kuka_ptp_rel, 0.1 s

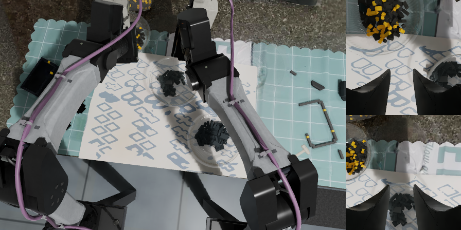R joints 27 117 96 -16 10 22, 509 13 160, 78 21 -59, 10 -97 -21, 34. L joints -7 110 86 -27 -1 -13, 481 166 122, 63 -5 -78, 7 -99 12, 32. Camera 157 -1 771, 23 3 -97, 12 -99 0

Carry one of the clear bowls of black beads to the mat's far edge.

R: PTP_REL {A1 -0.58, A2 -1.83, A3 -2.70, A4 0.51, A5 -0.63, A6 -0.24}
L: PTP_REL {A1 -1.16, A2 -1.04, A3 -1.47, A4 0.80, A5 -0.91, A6 -0.85}
L: GRIP(33.6)
